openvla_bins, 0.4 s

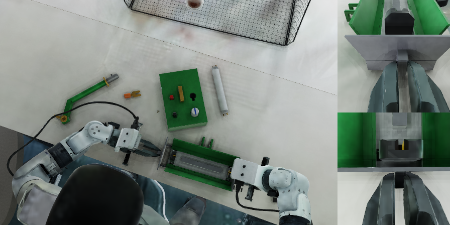R 186 169 850, -47 10 88, 29 -92 26, 9. L -34 109 872, 93 34 17, -29 92 -26, 8. Camera 889, -1 -28 -96

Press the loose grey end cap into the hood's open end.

128 128 128 128 128 128 0 130 129 127 128 128 128 0
